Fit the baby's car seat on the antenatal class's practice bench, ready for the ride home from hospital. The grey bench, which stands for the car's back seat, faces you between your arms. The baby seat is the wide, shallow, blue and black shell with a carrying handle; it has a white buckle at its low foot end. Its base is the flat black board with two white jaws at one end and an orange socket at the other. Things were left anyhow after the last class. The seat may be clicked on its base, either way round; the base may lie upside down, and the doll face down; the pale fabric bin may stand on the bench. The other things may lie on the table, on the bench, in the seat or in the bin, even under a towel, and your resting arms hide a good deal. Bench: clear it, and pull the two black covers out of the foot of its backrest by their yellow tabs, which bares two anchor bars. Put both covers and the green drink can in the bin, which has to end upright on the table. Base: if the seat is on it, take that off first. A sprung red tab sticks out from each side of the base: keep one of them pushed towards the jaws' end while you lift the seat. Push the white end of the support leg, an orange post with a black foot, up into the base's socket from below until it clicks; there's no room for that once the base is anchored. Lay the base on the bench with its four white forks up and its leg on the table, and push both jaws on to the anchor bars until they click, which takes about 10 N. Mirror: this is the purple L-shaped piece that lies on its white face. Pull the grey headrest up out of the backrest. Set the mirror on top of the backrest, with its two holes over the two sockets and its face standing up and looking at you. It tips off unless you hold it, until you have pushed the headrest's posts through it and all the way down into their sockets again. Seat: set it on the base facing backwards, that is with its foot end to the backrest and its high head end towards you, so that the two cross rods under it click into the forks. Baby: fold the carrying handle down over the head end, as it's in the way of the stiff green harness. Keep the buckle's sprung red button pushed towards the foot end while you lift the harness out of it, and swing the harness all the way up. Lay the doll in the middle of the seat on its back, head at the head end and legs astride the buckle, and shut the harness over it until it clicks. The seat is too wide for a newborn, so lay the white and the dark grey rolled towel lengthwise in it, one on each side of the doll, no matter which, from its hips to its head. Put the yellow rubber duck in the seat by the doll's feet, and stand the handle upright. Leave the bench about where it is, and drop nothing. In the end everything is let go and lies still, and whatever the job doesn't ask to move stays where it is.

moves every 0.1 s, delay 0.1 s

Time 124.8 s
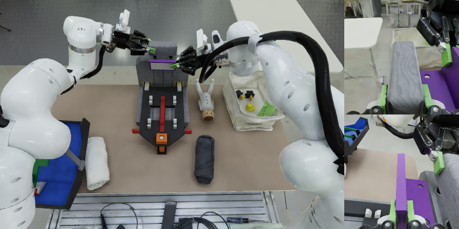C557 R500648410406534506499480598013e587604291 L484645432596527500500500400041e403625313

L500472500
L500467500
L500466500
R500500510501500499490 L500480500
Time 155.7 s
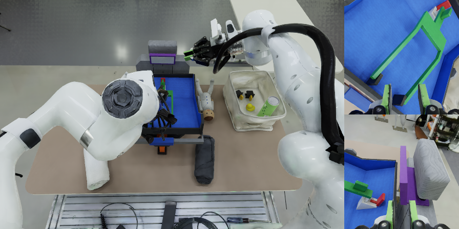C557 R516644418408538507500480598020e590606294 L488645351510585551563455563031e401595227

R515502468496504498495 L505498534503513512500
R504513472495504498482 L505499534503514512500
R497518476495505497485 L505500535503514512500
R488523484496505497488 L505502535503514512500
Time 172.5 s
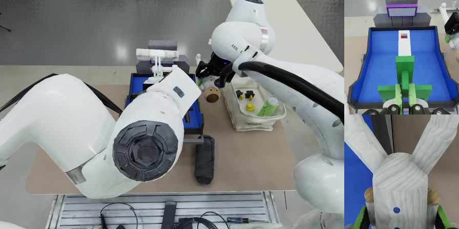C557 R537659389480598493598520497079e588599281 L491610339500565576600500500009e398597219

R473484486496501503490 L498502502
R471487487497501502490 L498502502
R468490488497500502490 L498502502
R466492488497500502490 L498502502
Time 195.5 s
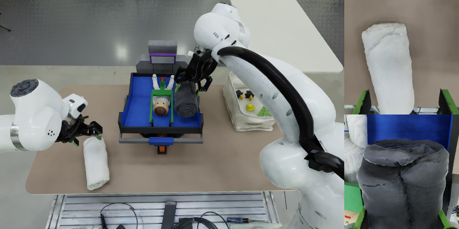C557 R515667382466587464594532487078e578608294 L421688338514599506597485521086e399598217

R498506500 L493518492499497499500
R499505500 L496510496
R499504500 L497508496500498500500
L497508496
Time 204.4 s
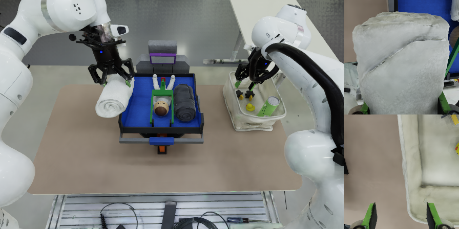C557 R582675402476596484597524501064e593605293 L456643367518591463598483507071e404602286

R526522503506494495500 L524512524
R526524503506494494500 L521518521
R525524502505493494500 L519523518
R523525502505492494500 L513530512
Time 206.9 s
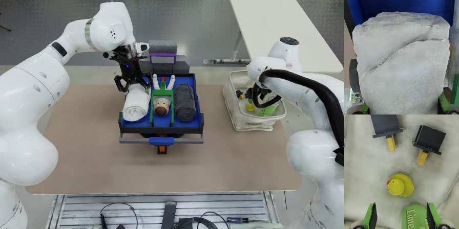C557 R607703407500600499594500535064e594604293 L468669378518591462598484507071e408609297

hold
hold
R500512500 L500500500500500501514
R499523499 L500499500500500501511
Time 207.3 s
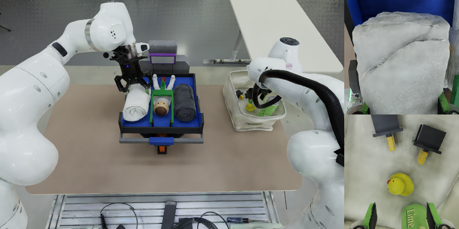C557 R607704407500600499594500535064e594604293 L468669379518591462598484507071e408609297

R499531499 L500499500500500501511
R498530501 L500499500500500500506
R498525501 L497487506
R499524501 L495474511
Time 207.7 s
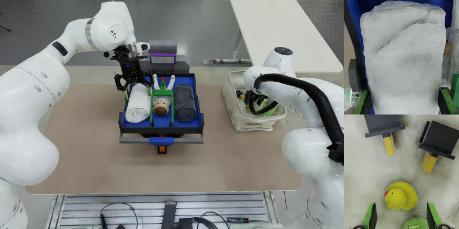C557 R607715406501600499594500535064e592606295 L468668379517591463599484507082e409610298

R499519501 L493464515
R500513502 L494467514
R499505502 L498482508
R499502501500501501460 L500494503
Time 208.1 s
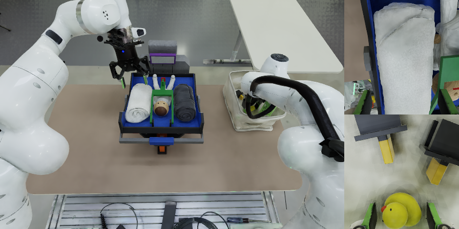C557 R607722406501600499594500535064e591608298 L465656384518591463598484507082e410616304

R499501501500501501460
R500501501500500501460
R500501501500500501460
R499501501500500501460
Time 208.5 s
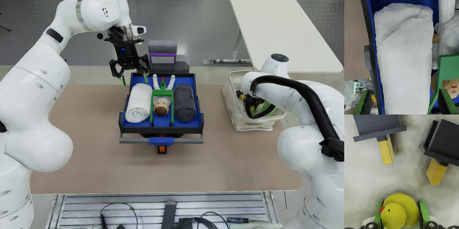C557 R607722406500600500594500535042e592608298 L466655384517591462599484507082e411619306

R500501501500500500460
R500501501500500500460
R500501501500500500460
hold
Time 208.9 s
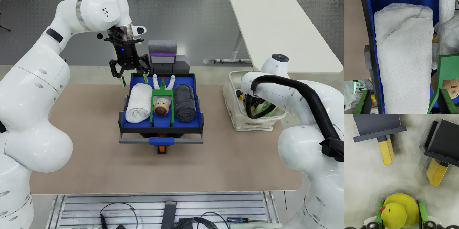C557 R607722406500600500594500535041e592608298 L465655384517591462599484507082e411618306

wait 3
R500490500
R500481500
R500475499
R501483496
R501489497
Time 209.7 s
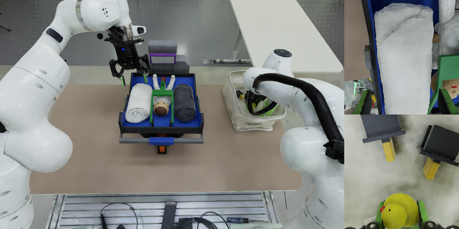C557 R607716407499600500594501535041e592607296 L465655384517591463599484507082e411618306

R500491498
R500487498
R501487497
R502489497
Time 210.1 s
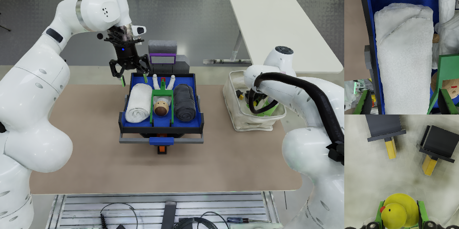C557 R607713407499600500594501535041e593606295 L465655384517591463599484507082e411618306

R501490498
R500489497
R500490497
R501493497
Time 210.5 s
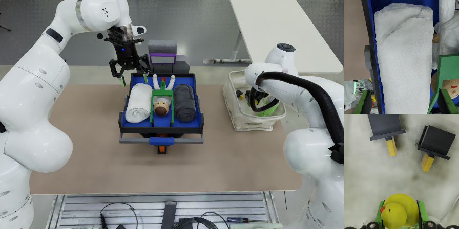C557 R607710407499600500594501535041e593605294 L465655384517591463599484507082e411618306

R501496498
R501497497
R501497498
R501497498
R501497498
R501498498
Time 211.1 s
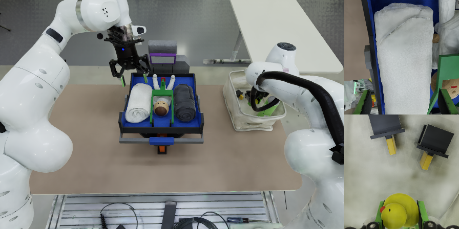C557 R607709407500600500594501535041e593605294 L465655384517591463599484507082e411618306

R500499498
hold
hold
hold
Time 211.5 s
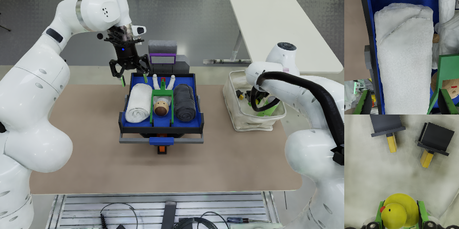C557 R607708406500600499594501535041e593605293 L465655384517591463599484507082e411618306

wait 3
R494486501502501500490 L506497494503499504493
R488473502503502500490 L513494489506497507493
R483464501504503501490 L518491485508497509495
R491480499 L509495491504498506500
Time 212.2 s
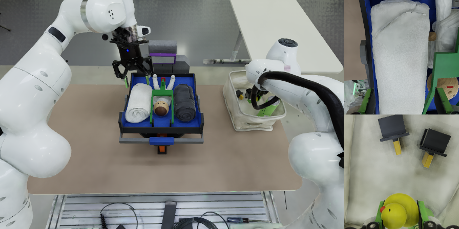C557 R604701407499600503594500533041e594603290 L469653381512594468599491509075e412615302

R492483501502502500490 L506499493504498505494
R488478501502503500490 L508498491505497505493
R481466502504503500490 L515493483509497508494
R489478499 L509494487505498505500
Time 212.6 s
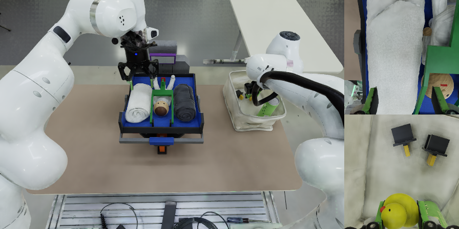C557 R598691408499600507596499529041e594601286 L474651377504597476599499512069e414610296

R490484501502501500490 L506499491505499504494
R485481503502502500490 L506500490506498504494
R479468503504503501490 L513496481509498507494
R488478499 L509495485506499504500
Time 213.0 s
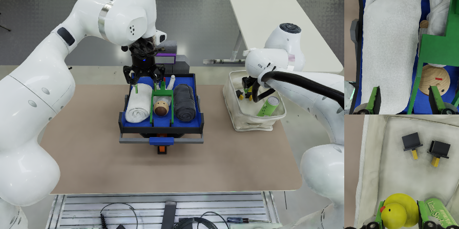C557 R592682408498599512596499527041e595599282 L477650372497599485599505515063e415605288

R489484500502502500490 L505499490506499503494
R483482503503503500490 L504501489507498503494
R475472504504502500490 L510497478510498505493
R477471501503502500490 L511496475511499505494
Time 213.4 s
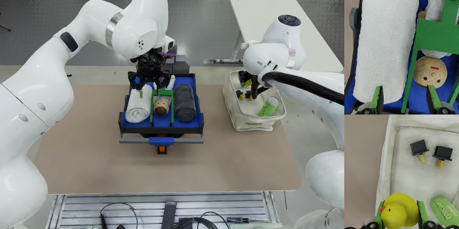C557 R585673408498599516597498524041e595597278 L481648366491599495598510517056e414601279

R479476502503503500490 L508500479511499504494
R480482503503503500490 L507502482509499503494
R478483502503503501490 L508500477511500503493
R477481502503503501490 L508500474513500503493
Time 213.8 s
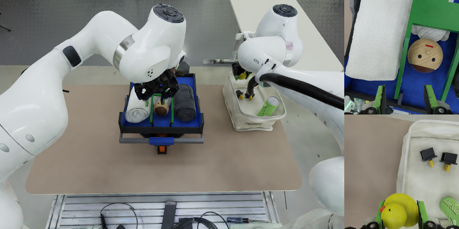C557 R576663409498598521598498520041e595597276 L485648357485598510597513520050e411596267

R470480503503502500490 L508503468515501502488
R470482503503502500490 L507503466515502501494
R471487504503503500490 L504506470514503500489
R471489505503503500490 L504508469514503499494
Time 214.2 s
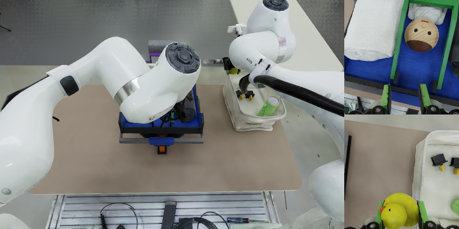C557 R565655409497596526599498517041e593596275 L489648345483594530597512520037e405593252

R467492505503503500490 L503510469513504498489
R467494506504503500490 L501511470513505497494
R468498506504503500490 L498515472512506496488
R467500505504503501490 L496519472511507495494
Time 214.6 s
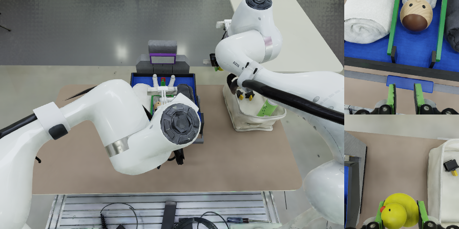C557 R551652411498595532599498512041e590597276 L491652332487587548599506515025e396593237

R467503505503503501490 L493522476510507494487
R468505505504503500490 L491524480509508493492
R469509505504503500490 L489528487508509493482
R468511505504503500490 L487530491507510493488
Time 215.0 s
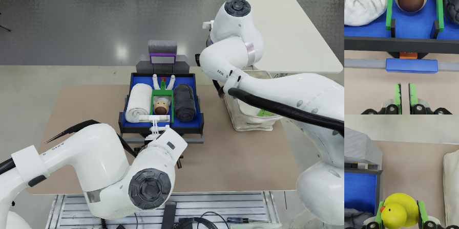C557 R537653412498593537600499508041e586598277 L488661322500579561600497504011e385597222

R471514505503503500490 L487530499505510493490
R471515505504503500490 L489529504504510493500
R471517505504503501490 L496525513502506496500
R472518504504503501490 L502522517
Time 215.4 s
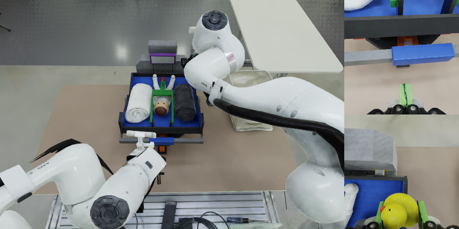C557 R525659413499591542600499504041e582600279 L483673322516574565599488490000e378600216

R475520504503502500490 L508518520
R479520504503502500490 L509517517
R487515503 L505511512
R495513502 L503503505
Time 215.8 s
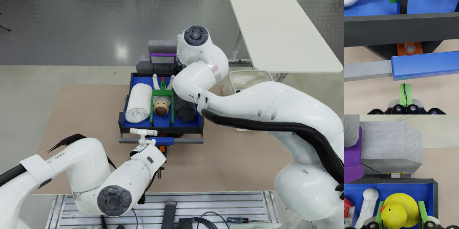C557 R515667413499589546600500502041e578602281 L485681329517574565599488489000e385598219

R499513501 L502498501
R499515502
R499513502
R500509502 Le497499504
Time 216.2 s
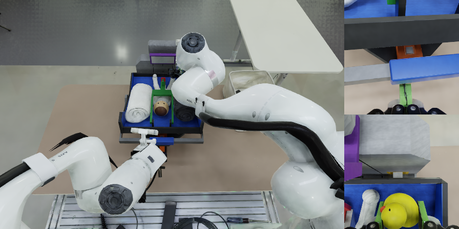C557 R514672413499589546600500501041e577602282 L485682329517574565599488489000e386597220

R500506501 Le497499504
R500506501
R500507501
R500508501
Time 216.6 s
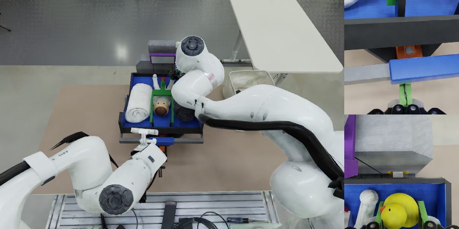C557 R514675413499589546600500501041e576603283 L485681329516574565599488489000e385597221

R500508502
R500504502
R500502502
hold
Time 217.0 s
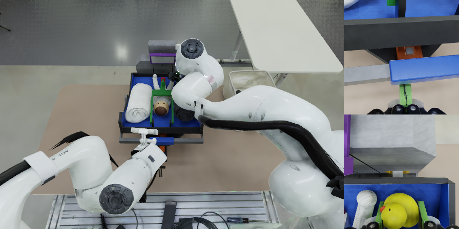C557 R514677413499589546600500501041e576603283 L485681329516574565599488489000e386597221

hold
R500500501501501500514
R500499500501501500510
R500500500500500500510
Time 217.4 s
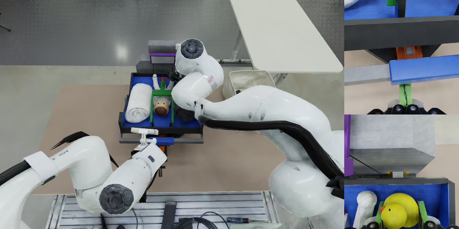C557 R514677414500589546600500501043e576603283 L485681329516574565599488489000e386597221

hold
R500487493
R500473485
R500464480
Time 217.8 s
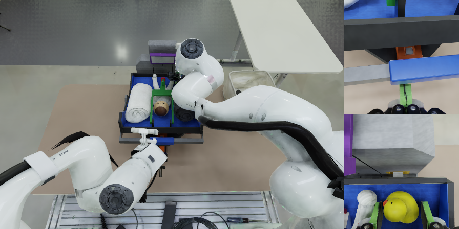C557 R513674412499588547600500501051e576602282 L485681329516574565599488489000e386597221

R501479487
R506485490
R510481489499500499500
R511475487
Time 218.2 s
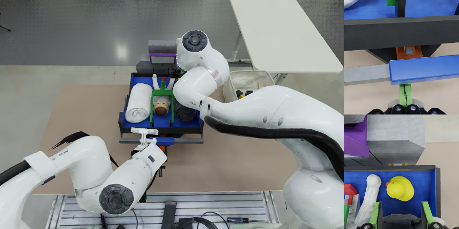C557 R515664407500589546600500501051e581599277 L485681329516574565599488489000e386597221

R519481487497499500500
R524492493496498500500
R533493494496498500500
R533490493496498500500
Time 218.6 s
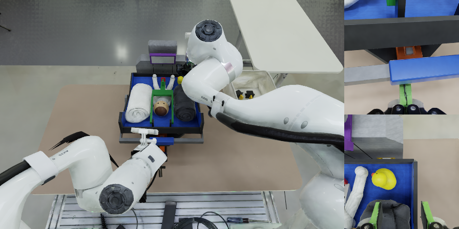C557 R524657404500590543600499502051e586597273 L485681329516574565599488489000e386597221

R532496494496498500500
R532499497496498501500
R533501499496499501500
R533501498496498500500
